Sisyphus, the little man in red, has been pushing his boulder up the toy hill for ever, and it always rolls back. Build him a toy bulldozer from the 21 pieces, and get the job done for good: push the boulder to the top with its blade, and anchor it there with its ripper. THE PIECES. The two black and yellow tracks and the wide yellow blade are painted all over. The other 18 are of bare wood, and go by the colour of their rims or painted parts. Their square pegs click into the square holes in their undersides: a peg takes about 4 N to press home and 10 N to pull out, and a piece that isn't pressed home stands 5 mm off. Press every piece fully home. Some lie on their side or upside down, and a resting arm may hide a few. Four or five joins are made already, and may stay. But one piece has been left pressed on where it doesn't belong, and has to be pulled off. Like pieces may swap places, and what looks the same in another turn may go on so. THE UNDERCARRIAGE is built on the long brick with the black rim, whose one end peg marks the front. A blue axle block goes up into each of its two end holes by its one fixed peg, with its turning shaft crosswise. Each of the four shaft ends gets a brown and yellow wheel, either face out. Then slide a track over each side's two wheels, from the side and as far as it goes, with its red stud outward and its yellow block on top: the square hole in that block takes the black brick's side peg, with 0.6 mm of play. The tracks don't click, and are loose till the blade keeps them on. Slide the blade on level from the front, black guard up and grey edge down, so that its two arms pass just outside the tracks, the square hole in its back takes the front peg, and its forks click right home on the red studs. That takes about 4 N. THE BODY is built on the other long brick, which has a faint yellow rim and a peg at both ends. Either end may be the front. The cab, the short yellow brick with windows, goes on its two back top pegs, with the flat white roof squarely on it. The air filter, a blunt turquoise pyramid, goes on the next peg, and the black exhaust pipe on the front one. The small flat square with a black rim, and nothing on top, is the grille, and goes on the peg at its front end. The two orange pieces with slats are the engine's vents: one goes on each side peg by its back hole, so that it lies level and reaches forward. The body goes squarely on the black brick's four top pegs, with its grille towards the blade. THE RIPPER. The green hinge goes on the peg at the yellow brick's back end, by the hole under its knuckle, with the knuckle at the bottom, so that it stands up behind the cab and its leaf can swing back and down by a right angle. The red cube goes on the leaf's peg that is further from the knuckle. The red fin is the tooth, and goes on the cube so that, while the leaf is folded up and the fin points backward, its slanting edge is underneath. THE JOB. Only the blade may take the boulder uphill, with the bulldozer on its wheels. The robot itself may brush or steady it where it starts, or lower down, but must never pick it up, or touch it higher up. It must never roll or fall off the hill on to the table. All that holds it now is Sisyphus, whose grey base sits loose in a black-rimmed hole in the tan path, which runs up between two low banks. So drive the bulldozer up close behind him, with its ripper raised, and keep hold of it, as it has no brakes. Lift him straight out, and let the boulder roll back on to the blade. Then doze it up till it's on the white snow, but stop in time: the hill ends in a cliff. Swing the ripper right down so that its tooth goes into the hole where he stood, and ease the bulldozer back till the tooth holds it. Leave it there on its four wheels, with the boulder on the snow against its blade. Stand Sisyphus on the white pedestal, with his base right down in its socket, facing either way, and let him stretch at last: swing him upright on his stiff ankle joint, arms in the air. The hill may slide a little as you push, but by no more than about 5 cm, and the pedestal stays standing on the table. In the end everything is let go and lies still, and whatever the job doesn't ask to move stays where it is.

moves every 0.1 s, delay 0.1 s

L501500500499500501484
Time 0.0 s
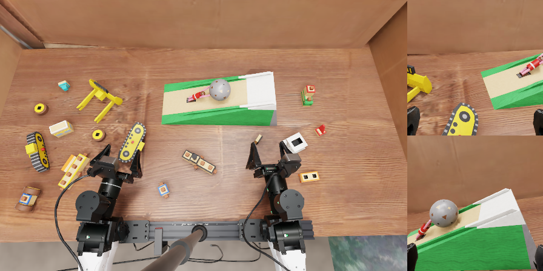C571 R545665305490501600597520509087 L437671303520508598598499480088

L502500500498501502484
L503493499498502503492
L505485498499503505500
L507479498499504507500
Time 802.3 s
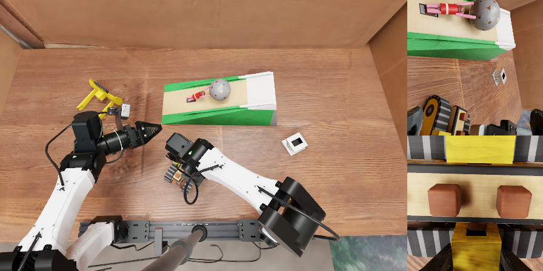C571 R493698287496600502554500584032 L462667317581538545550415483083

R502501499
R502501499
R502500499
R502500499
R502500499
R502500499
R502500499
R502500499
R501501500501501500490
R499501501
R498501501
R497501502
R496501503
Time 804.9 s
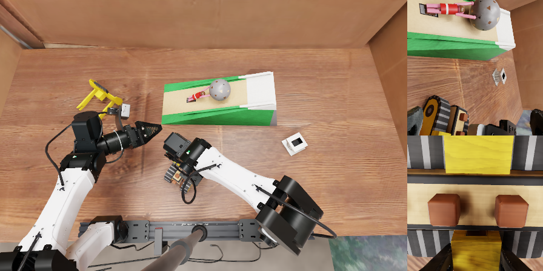C571 R492698288496600502555500584032 L462667317581538545550415483083

R491500506
R492500506
R492500506
R492500506
R492500506
R492500506
R493500505
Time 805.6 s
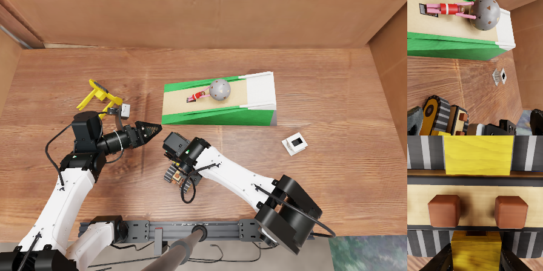C571 R491698288496600502555500584032 L462667317581538545550415483083

R496501503
R498501502
hold
hold
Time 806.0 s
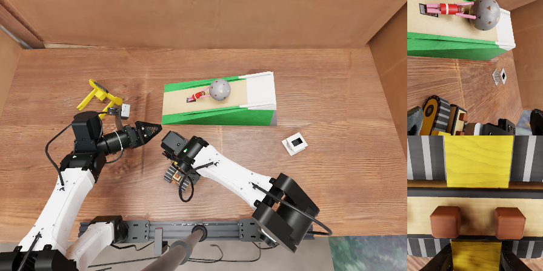C571 R490698289496600503555500584032 L462667317581538545550415483083

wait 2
R499501501500501500490
R498501501500502499490
R498501501
R498501501499501498490
hold
R500500501
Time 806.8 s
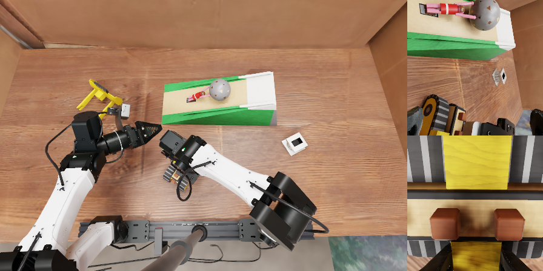C571 R489698290497600502556500583032 L462667317581538545550415483083

R500501500
R500502500
R500501500
hold
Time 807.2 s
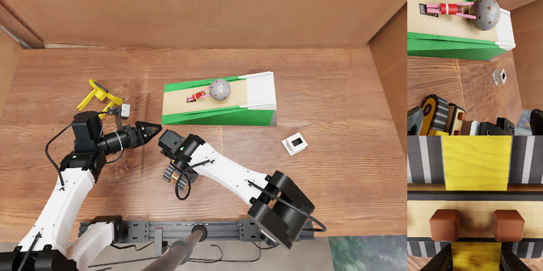C571 R489698290497600502556500583032 L462667317581538545550415483083

R501501499
R502501499
R502501499
R502501499
R502501499
R502501499
R502501499
R502501499
R502501499
R502501499
R502501499
R502501499
R502501499
R502501499
R502501499
R501501499500500500514 L497497505502499502483
R502501499500501500511 L494494509503499504483
R498493501501500502509 L487491517505498508491
R495486503502500503500 L481488524507497512500
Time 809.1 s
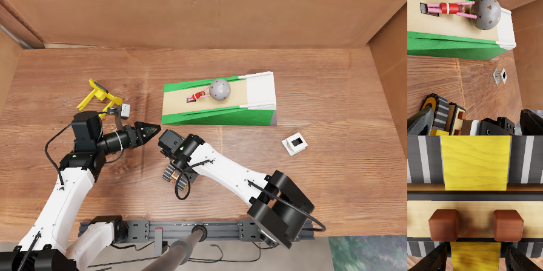C571 R489698290498600502556499583042 L461667317580539545551415484067

R494480504503500504500 L475488530509497516500
R491474506504500505500 L471489531510497519500
R492470505504500505500 L465490532510498522500
R493468505504500506500 L461490532510499525500
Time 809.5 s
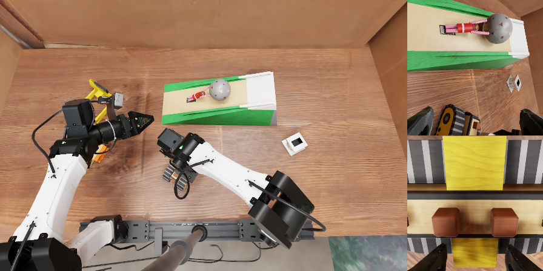C571 R488696290498600503556499583042 L454664325573548549562423483067

R495465504504500506500 L458491530510501526500
R497463504503501505500 L457492528510502527500
R508461504503503505500 L456493524508504527500
R517460505503506505500 L455493521506506528500
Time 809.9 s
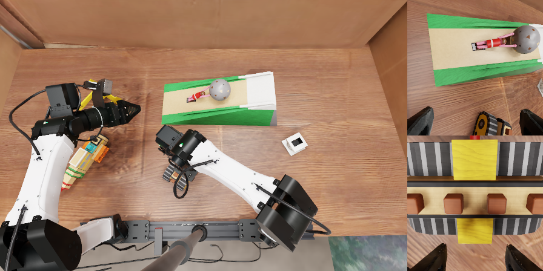C571 R489689290498600503556499583042 L442662332561561551577439480067

R526464504503507505500 L455496524505507527500
R529469505503509505500 L455499527505508526500
R522478503503507504500 L466501522504507520500
R520487499501505502500 L468506523502507518500
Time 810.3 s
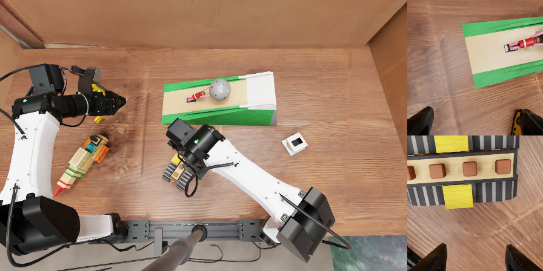C571 R496680291496600505562499579042 L430661339549573549587459474067

R520493496499504501500 L468508526500507518500
R521495495499504500500 L467509528500507517500
R517494495500503501500 L465514526499508517500
R515494495500503501500 L464515525498508517500
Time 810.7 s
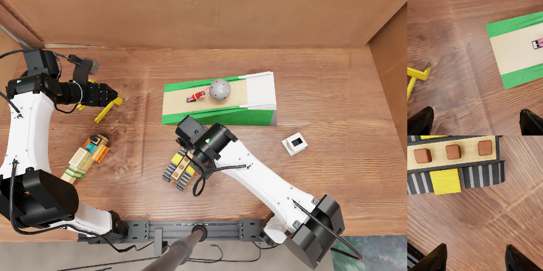C571 R501678290496600505565498576042 L421664347541580544590472468067

R513495496 L466515524498508516500
R510498497499502500500 L465518522498509516500
R507501498498501500500 L464521521497510517500
R506503498 L466520518497509515500
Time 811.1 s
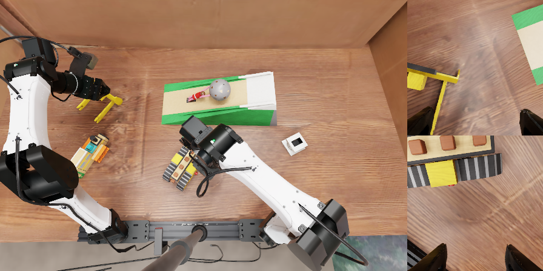C571 R504678290497600505566498575042 L412669355533586538591483461067

R506502498 L465524516496510515500
R505502497 L464526514495511515500
R505501497 L467524512495510514500
R505501497 L469526509495510513500
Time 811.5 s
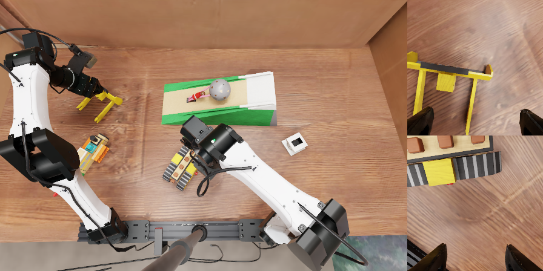C571 R504678290497600505567499574042 L402677360525592531588492453067

R505501497 L473524507496509512500
R505501497 L475522505496508510500
R505501497 L481522503496506508500
R503500498 L487520502497505506500
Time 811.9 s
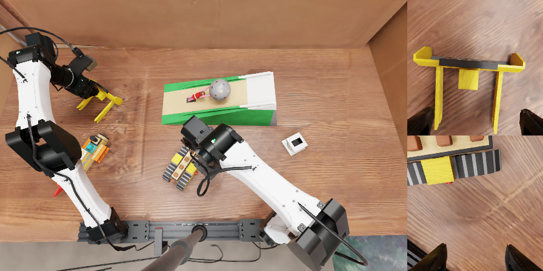C571 R505678290498600504567499574042 L395684362518595525584498446067

R502499498 L491517502497503504500
R502499498 L492515503498502503500
R502499498 L493514503498502503500
R502499498 L494513502
